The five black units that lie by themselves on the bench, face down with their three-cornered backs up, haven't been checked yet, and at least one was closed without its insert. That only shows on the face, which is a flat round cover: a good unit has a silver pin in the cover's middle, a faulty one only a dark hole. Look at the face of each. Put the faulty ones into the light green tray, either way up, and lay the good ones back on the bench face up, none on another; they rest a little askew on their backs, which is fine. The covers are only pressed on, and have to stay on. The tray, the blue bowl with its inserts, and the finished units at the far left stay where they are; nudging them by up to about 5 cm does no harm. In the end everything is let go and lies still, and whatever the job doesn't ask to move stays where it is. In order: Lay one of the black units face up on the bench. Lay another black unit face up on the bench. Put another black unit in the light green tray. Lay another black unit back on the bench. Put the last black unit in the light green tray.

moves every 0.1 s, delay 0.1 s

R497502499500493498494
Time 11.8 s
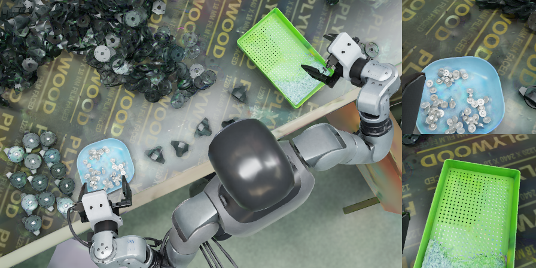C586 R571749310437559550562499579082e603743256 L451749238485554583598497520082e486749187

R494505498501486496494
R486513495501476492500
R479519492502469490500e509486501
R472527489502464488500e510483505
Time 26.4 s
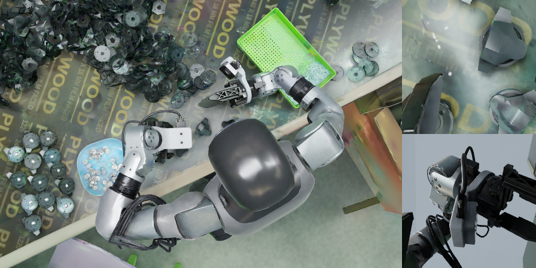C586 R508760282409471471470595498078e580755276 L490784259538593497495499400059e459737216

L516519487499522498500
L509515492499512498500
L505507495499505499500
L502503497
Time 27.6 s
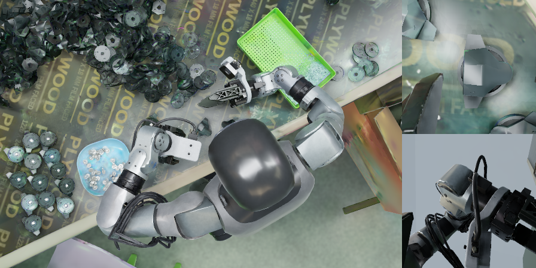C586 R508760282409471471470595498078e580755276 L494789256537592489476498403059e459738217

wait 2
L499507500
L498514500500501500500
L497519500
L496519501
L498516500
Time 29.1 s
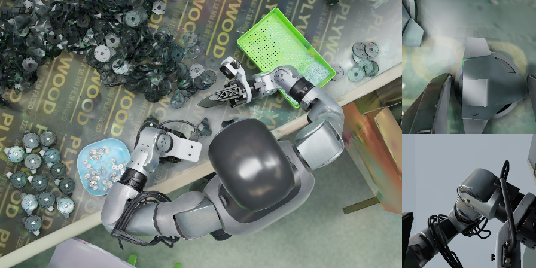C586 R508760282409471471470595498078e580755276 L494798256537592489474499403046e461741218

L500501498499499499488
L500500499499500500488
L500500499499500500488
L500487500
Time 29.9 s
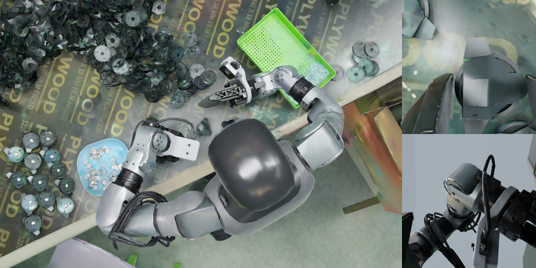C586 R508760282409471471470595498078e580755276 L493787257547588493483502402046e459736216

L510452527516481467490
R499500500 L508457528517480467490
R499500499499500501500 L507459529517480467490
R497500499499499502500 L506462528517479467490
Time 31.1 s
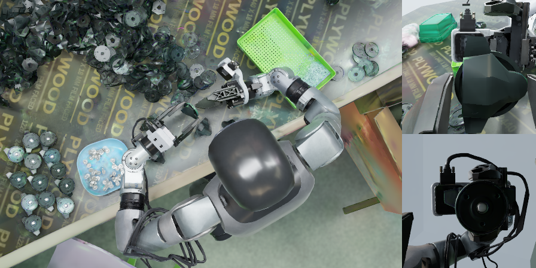C586 R507760281410467471467594495078e578755276 L501758279575494566566516427046e468748204

L502496503503498497490
L501497500
L502497500
L501497500
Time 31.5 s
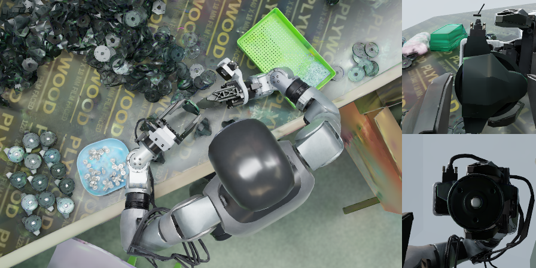C586 R506760281410467471467594495078e578756276 L501758280573491568569515429046e470750205

L502497500
L502498500
L501498499
hold
hold
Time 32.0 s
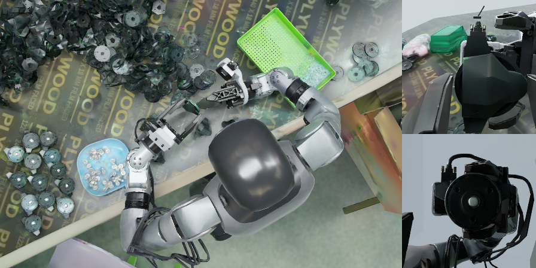C586 R506760281410467471467594495078e578756276 L501757280573490568568516429046e470750205

hold
hold
R494497498499500500500
R488495496498500501500
R484492496
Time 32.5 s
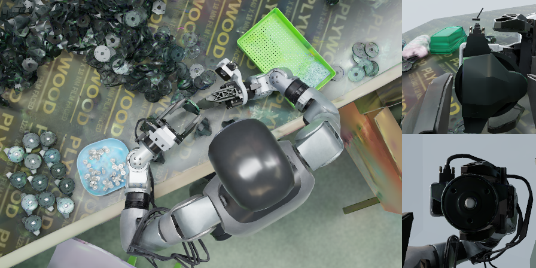C586 R505760280410467471467594495078e577756276 L501757280573490568568516429046e470750205

R483490497498500503500
R486491497
R489493498
R493496499
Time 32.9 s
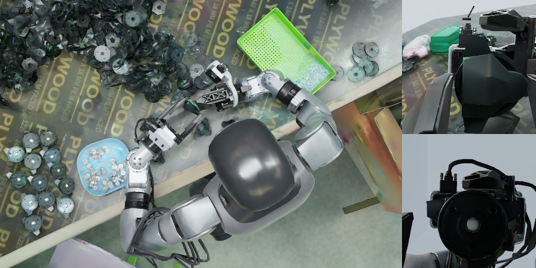C586 R499758279411465471465594493078e574757275 L501757280573490568568516429046e470750205

R495495499
R497496499499500501473
R498496500499500501473
R499497500500500501484
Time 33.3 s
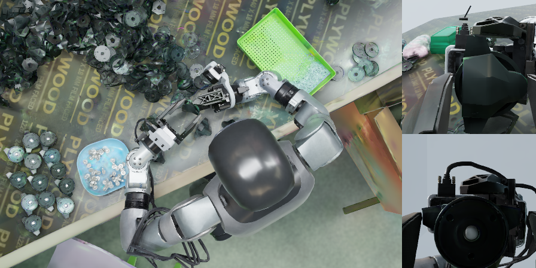C586 R498757279411464471464593493060e573757275 L501757280573490568569516429046e470750205

R499499500500500500491
R499499500500500500491 L501500500500500499518
R499499500500500500491 L501500500500500499518
L500500500500500500512
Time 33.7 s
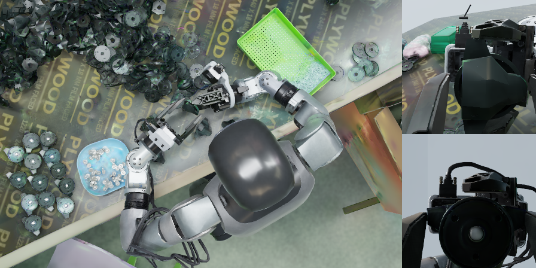C586 R498757279411465471465593493060e573757275 L501757280573490568569516429061e470750204

L499501499
R508502509 L494505490
R515507517 L489509481499501502500
R520514528508500492490 L496515481495507513500
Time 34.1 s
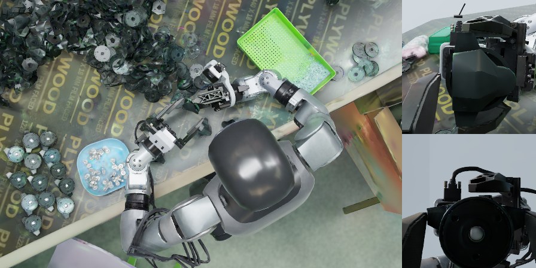C586 R500757281412462471463593493060e574756278 L501759277574491567567517428062e469748204

R521519534518500484490 L507517486493513522500
R519518537525500478490 L520521491490519529500
R516517538527500477490 L527526493488520532500
R513518537528501476490 L529528495487520533513
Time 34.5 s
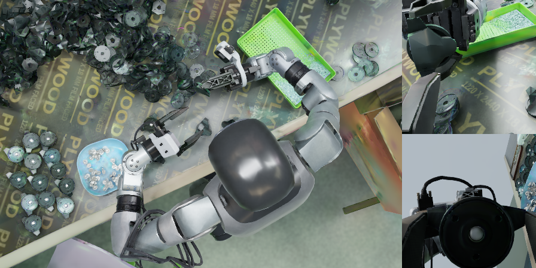C586 R506763293407491464484597518060e576749286 L506764273584521550544527414062e465744206

R513518537529501476490 L530529495486520534513
R513519535529501475490 L530530496486520534507
R512519535530501475490 L530531495485519534500e503513552
R511519534530501475490 L528534495485518534500e511514562
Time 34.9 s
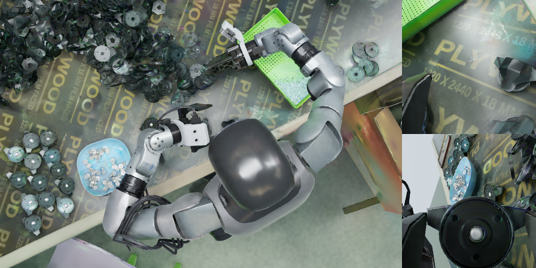C586 R509769305410530467510586550060e577741293 L518772273578559522507526404074e463743221

R512518535531501475490 L524534496486518535500
R512518535531501475490e494492507 L518535497487516534500
R512518535531501475490e492495505 L515534497487514532500
R512519536532502475490 L507531498490509527500
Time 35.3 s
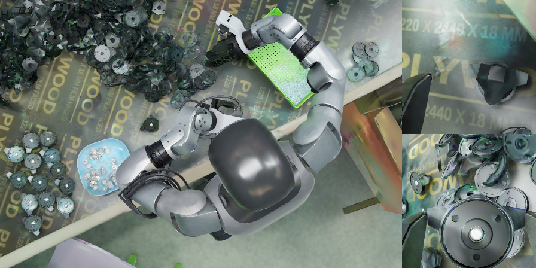C586 R512776314425563482530557576060e575737296 L529782271552585495475510404074e470745243

R511518536532502476490 L502526499493507521500
R509521530530501477490 L497516501496502513500
R509521527528502479490 L496507504499500506500
R508518521523502483490 L496502505501499503500
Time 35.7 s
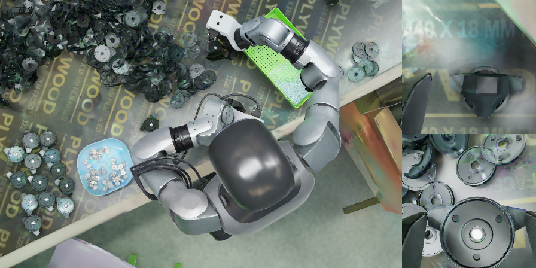C586 R515785322444583507540519590060e572738296 L531788270536592485468498405074e477744252

R506515517519502487490 L498500505
R506508513512502492490 L498500505
R506502511507502496490 L498499506
R506499509504502498490 L499499504
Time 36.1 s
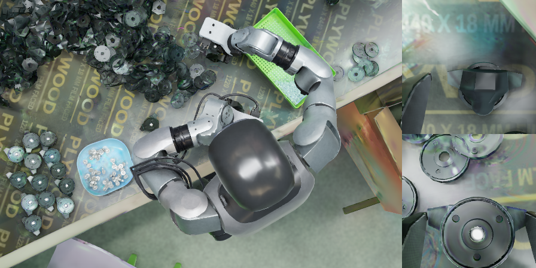C586 R515789325453586519541502591060e569739296 L530788270535592486468498405074e477744252

R505499508503502499490 L499499503
R505498508502502499490
R504498508
R504498507
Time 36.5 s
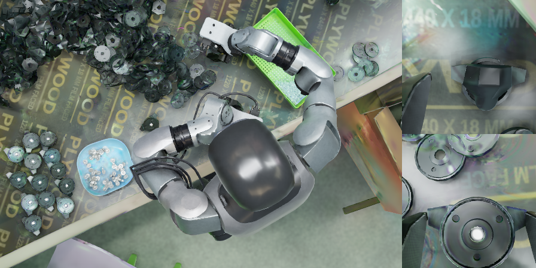C586 R516789325454587520541501591060e570740296 L530788271535593487468498405074e477744253

R502497506
R500498503
R500499502
R500499502
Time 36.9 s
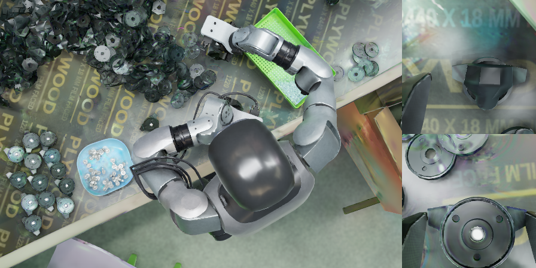C586 R516789326454586521542500591060e570739296 L530788271535593487469499405074e477743253

hold
hold
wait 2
R502507499 L499507499
R503515498 L498514499500501499500
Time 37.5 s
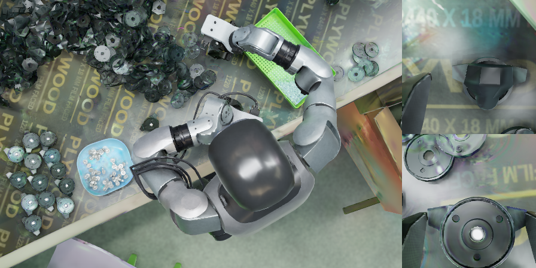C586 R516789327454586522542500591060e570740295 L530788271535593487468499405074e477744252

R504521497 L498520498499502499500
R504524496 L497521498
R500519497 L499517498
R498514498 L501513497
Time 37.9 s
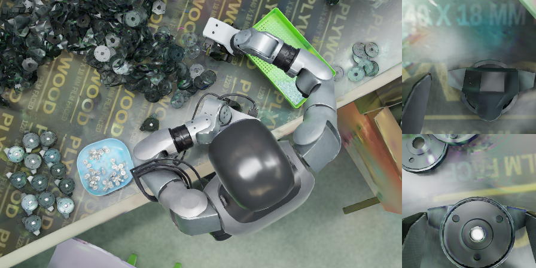C586 R517795327454586522543499590060e570741294 L529795271536592486467498406074e477746251

R498510498 L502509497
R498507498 L502507497
R498504497500499500517 L502504497500501500476
R498503497500499500517 L502503498500501500476
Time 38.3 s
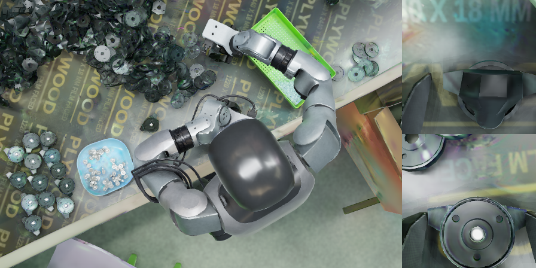C586 R517797327454586522543499590064e569742294 L529797271535593486467498406064e478747250

R498503497500499500511 L502502498500501500486
R499503496 L501502498499500500490
R499490495 L501501497499500500490
R500477493 L501501497499500500490
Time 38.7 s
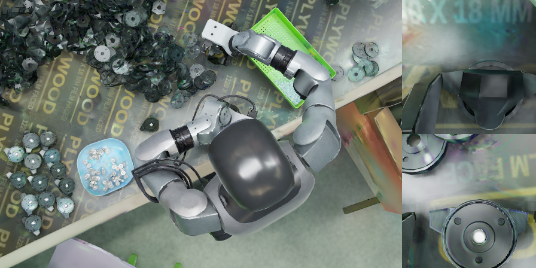C586 R517796327454586523542498591075e570742294 L529797271535593486467498406060e478746250

R501462483493500504500 L498488498
R498451474488500510500 L495475498
R497455465479500517500 L487458500504494488490
R498463460472499521500 L479450501507486477490
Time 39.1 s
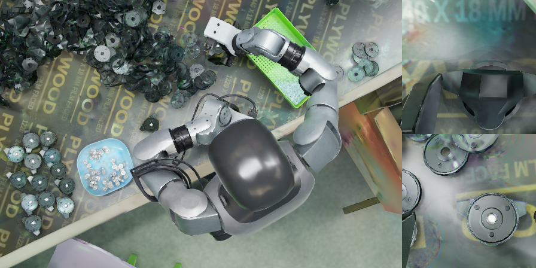C586 R517782320447584514542512590075e574740294 L527790271537592488469501405060e474745246

R497471460469500525486 L475449503510481469490
R495473460469500526486 L481448506514482465490
R495477462469500526491 L478452509515480465490
R494476464470500527500 L478452512517480464490
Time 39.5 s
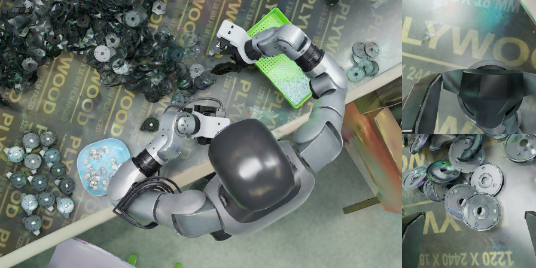C586 R516774306426566486533554577062e580742290 L516777271568572511499516401060e463744226

R494480466469500527500 L477454514517480465490e504502449
R494481466469500527500 L474458514516478465490e510506458
R494483468469501527500 L473461515516477466490
R494483468469501527500 L473463515516477467490
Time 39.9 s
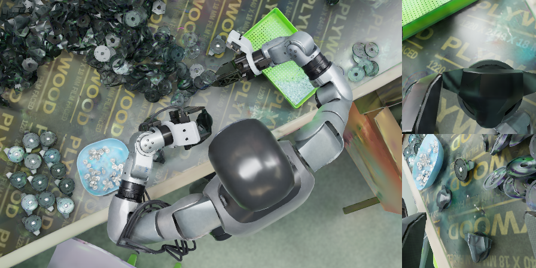C586 R514769294411532468513585551061e583747284 L508765274584536541534524409060e465745209

R493484470468501526500 L478468515515478469490
R493486471468500526500 L482473513513480471490
R492488474470500524500 L489481511510484477490
R491490477473500522500 L495487509507488482490
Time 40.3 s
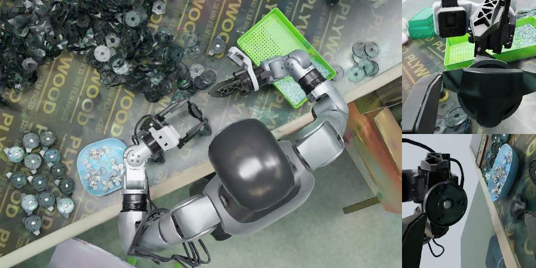C586 R511764285407491465484597517061e582753277 L502757279577499564563520425060e471750204

R491492483478500517500 L498493505504494490490
R492495488482500512500 L499497501501497495490
R496498492489500506500
R499499495494500503500 L500499498
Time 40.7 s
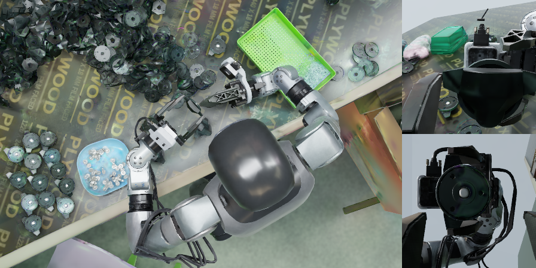C586 R508762281410470470469595498061e578757273 L502755281573491568568517429060e473753203

R501498497497500502500 L501498498
R501498497497499502500 L501498498
R501499496497499501500 L500498499
R501499496497499501500 L500499499
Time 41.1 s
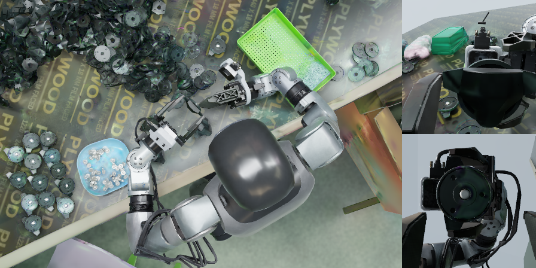C586 R508761281410469470468595497061e578757273 L502755280572490568569516429060e474753203

R501499498
R500498498
hold
hold
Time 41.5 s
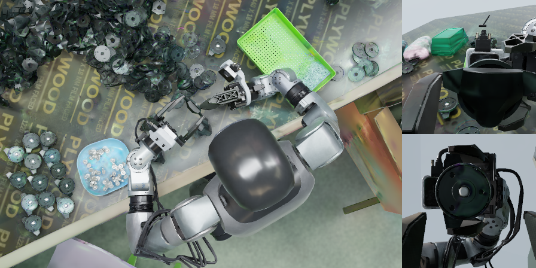C586 R508761280410467470467594495061e578757273 L502755280573490568569516429060e473753203

hold
hold
R494497498
R488493497501500499500
R485490496
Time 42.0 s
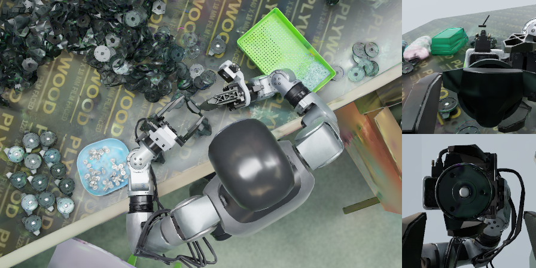C586 R506761279410468470468595495061e577758272 L502755280573490568569516429060e473753203

R484488497
R486490498
R489492499
R492495500
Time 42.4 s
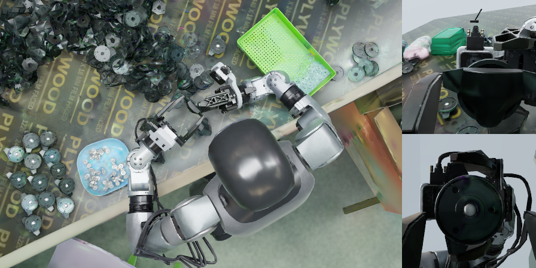C586 R502758278410469470469595495061e574759271 L502755280573490568569516429060e473753203

R494496500
R496497500501500500473
R498497501501500500473
R499498501501500500485
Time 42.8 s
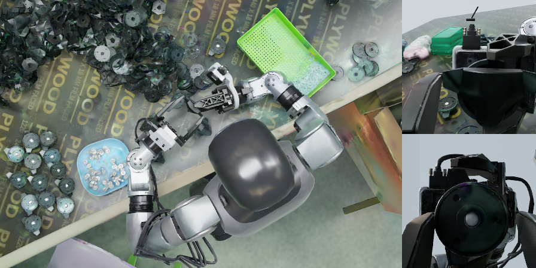C586 R500757277410469470468595495045e573759271 L502755280572491568569516429060e473752203

R499499501501500500490
R499499501501500500490 L500499500501501500519
R499499501501500500490 L500499500500501500519
L499500500500500500512
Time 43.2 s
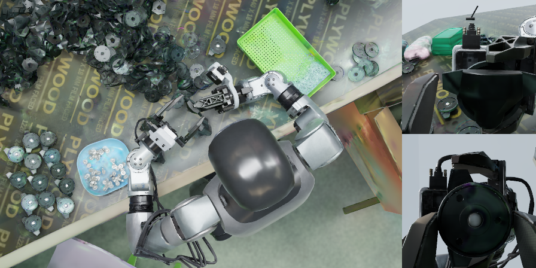C586 R500757277410469470469595496045e573759271 L502755280573490568569517429076e473752203

L498502499
R510504507 L490505490
R521508514501500500490 L482508482
R528515519511501490490 L483513481498507511500
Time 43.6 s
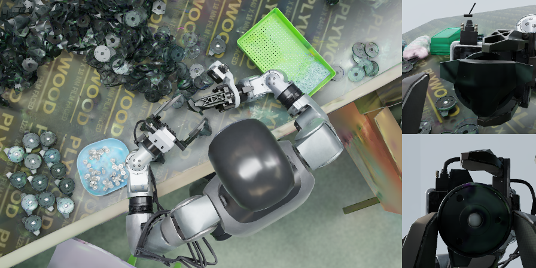C586 R503757280410468470468595496045e576757273 L499756277573491568569515429077e472751202

R529518519521501481490 L488516485496514520500
R527516518528500476490 L495521490494520528500
R525517517530500474490 L500525492493521530500
R523517517531501474490 L504528493491522532500
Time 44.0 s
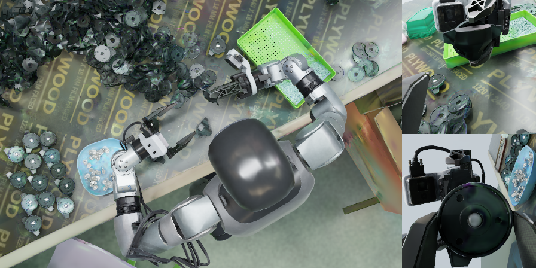C586 R513763286406502465493597525045e584752277 L497761273585515551545529416077e468747205

R523517517531501474490 L505529494490522532500
R522518517532501473490 L507528495491522532500e490496525
R521518517532502473490 L507529495491522532500e493497527
R520518517532502473490 L507529496491521532500
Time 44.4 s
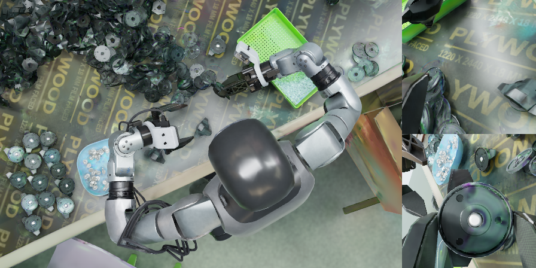C586 R520770291414544474522577560045e589747280 L501769272583551524508531405077e463744214

R520517516531502474490 L507529497491521533500
R520520516532502473490 L507530497491521533500
R518520516532501474490 L506530498492521533500
R515522514530501475490 L505529497492520531500e503493540
